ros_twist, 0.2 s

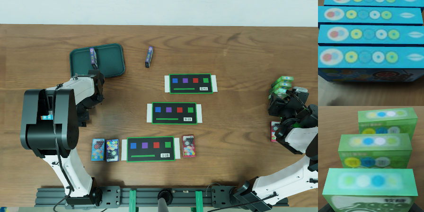R 373 -466 45, 89 -16 -43, -18 -98 -1, 46. L 298 381 32, -16 74 -65, 97 24 4, 89. Camera 65 32 799, 33 -1 -94, 0 -100 1

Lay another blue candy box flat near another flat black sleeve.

right_twist: {linear: {x: -0.040, y: 0.014, z: 0.054}, angular: {x: 0.00, y: 0.00, z: 0.00}}
right_gripper: {position: 0.044}
left_twist: {linear: {x: -0.011, y: 0.034, z: -0.001}, angular: {x: 0.01, y: 0.05, z: 0.04}}
left_gripper: {position: 0.090}
